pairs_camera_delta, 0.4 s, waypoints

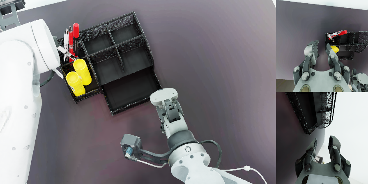R 54 14 830, -29 -73 61, -12 -61 -78, 40. L -216 -96 785, -17 -16 97, 93 -36 11, 23. Camera 914, 0 -29 -96

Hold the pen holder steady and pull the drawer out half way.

done
